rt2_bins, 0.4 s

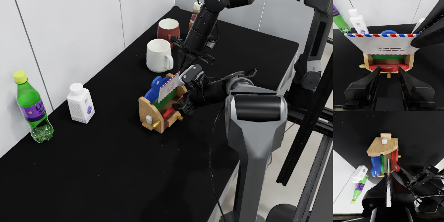R 327 -64 160, 19 47 -86, -98 14 -14, 2. L 301 -12 92, 73 -12 -67, -16 -99 0, 44. Camera -2 635 787, 33 -61 -72, -88 -48 0

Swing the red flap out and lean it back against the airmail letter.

0 132 127 105 128 139 128 255 128 128 128 128 128 128 147
